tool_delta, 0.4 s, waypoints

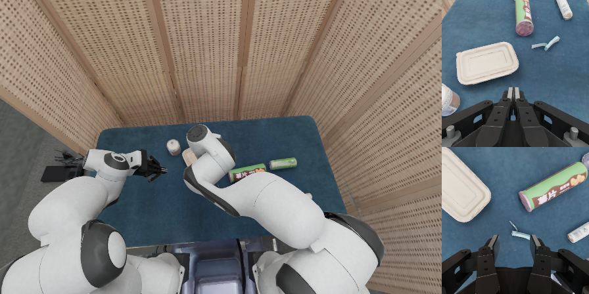R -20 865 345, 16 99 3, 95 -14 -26, 42. L -272 919 356, 66 74 15, 18 3 -98, 1. Camera 1108, 0 88 47, 100 0 0

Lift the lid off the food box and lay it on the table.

R509416515496505457499 L475463532500524498499
